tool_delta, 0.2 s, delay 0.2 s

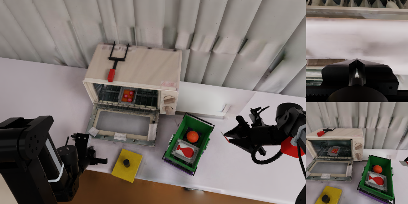R 256 645 265, -61 75 26, -61 -65 45, 29. L -240 771 272, 11 67 74, -99 1 14, 0. Camera 793, 0 84 53, 100 0 0

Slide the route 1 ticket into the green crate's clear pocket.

R514523493495499539494 L500500500500500500500
